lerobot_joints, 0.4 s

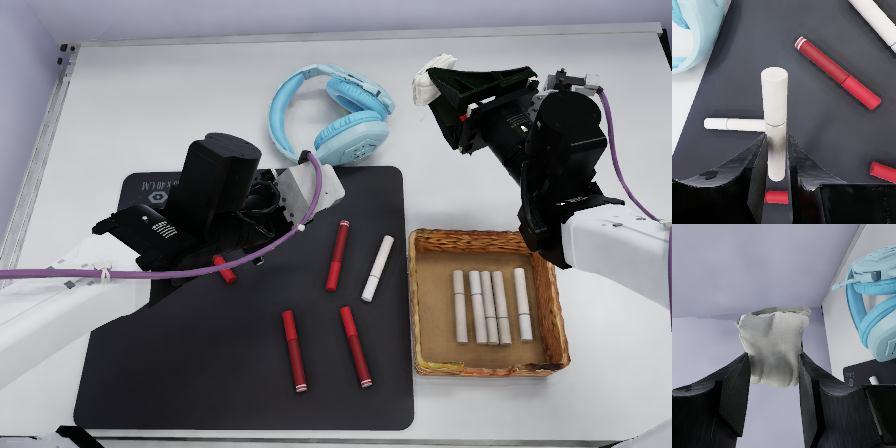R joints 14 98 49 45 -11 90, 464 -117 220, 90 42 -7, -7 -2 -100, 37. L joints -34 85 54 -14 8 31, 324 83 111, 51 -51 -70, -84 -46 -28, 14. Camera 10 -17 737, 44 5 -89, 2 -100 -4
{"right_j1.pos": 13.8, "right_j2.pos": 97.9, "right_j3.pos": 48.6, "right_j4.pos": 45.4, "right_j5.pos": -10.6, "right_j6.pos": 90.2, "right_grip.pos": 39, "left_j1.pos": -33.9, "left_j2.pos": 84.8, "left_j3.pos": 54.5, "left_j4.pos": -13.9, "left_j5.pos": 8.1, "left_j6.pos": 30.7, "left_grip.pos": 15}

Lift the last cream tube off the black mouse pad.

{"right_j1.pos": 27.4, "right_j2.pos": 98.6, "right_j3.pos": 48.6, "right_j4.pos": 46.5, "right_j5.pos": -10.7, "right_j6.pos": 89.9, "right_grip.pos": 0, "left_j1.pos": -36.7, "left_j2.pos": 59.7, "left_j3.pos": 24.5, "left_j4.pos": 26.3, "left_j5.pos": 18.8, "left_j6.pos": 77.3, "left_grip.pos": 0}
